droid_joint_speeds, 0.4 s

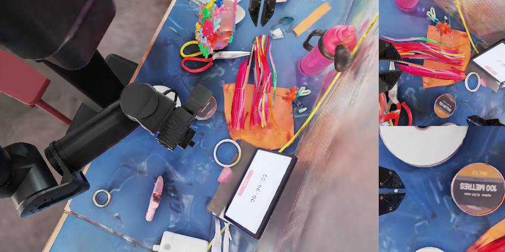R joints -4 -21 61 -107 70 70 80, 222 -89 36, 0 1 -100, 99 -16 0, 5. L joints 33 42 18 -126 -5 30 -66, 294 291 185, 24 -51 -82, -90 -43 0, 14. Camera 296 -177 875, -8 16 -98, 91 42 0

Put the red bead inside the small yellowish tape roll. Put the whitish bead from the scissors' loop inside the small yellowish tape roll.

[0.35, -0.36, -0.25, -0.37, -0.12, -0.14, -0.16, 0.98, 0.00, 0.00, 0.00, 0.00, 0.00, 0.00, 0.00, 0.85]
